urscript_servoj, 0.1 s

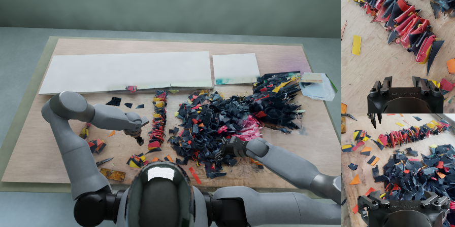R joints -77 -19 5 124 58 -9 -24, 315 -255 168, 26 52 -82, 90 -43 1, 101. L joints 138 62 -57 -104 -116 36 -8, 382 174 50, -1 -1 -100, -78 -62 2, 48. Camera -15 -10 1230, 46 -1 -89, 2 -100 2
servoj([-1.3516, -0.3378, 0.0804, 2.1694, 1.0132, -0.1508, -0.4233]) # right
rq_move(2) # right
servoj([2.4000, 1.0868, -1.0006, -1.8238, -2.0249, 0.6303, -0.1367]) # left
rq_move(135) # left

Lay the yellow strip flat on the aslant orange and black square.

rq_move(1) # right
servoj([2.4316, 1.1482, -0.9945, -1.5962, -1.8646, 0.6765, 0.1056]) # left
rq_move(150) # left
